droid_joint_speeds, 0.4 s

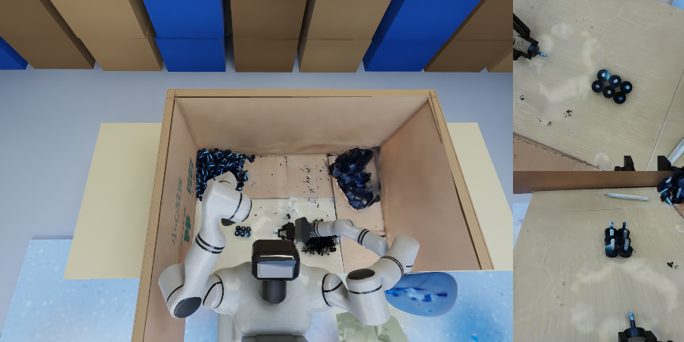R joints 20 84 -148 -84 -78 -32 98, 218 -82 17, 4 65 -76, 100 -6 1, 23. L joints -131 -91 65 -96 130 33 4, 300 155 150, 0 1 -100, -37 93 1, 32. Camera 40 57 1237, 37 -2 -93, -1 -100 2

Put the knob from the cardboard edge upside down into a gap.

[0.07, -0.22, -0.02, -0.32, -0.10, 0.04, 0.35, 1.00, 0.00, 0.00, 0.00, 0.00, 0.00, 0.00, 0.00, 0.49]
